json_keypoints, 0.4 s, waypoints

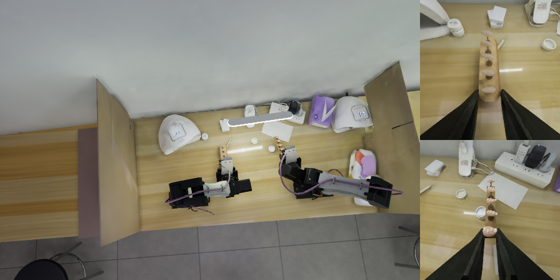R 164 -166 76, 69 15 -71, 19 -98 -2, 18. L 133 121 48, 67 -1 -74, 2 -100 3, 35. Camera -39 212 1423, 22 -2 -97, -7 -100 0
{"right": {"points": [80.6, -184.2, 160.6, 160.2, -147.7, 76.3, 167.3, -184.9, 75.5]}, "left": {"points": [52.0, 121.7, 137.2, 133.2, 93.3, 49.1, 132.2, 148.0, 47.5]}}

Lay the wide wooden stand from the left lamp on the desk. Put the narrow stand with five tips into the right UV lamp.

{"right": {"points": [93.1, -197.3, 160.7, 179.0, -190.5, 76.4, 177.4, -214.0, 76.1]}, "left": {"points": [35.0, 70.3, 137.0, 115.3, 41.6, 49.8, 119.4, 84.8, 50.3]}}
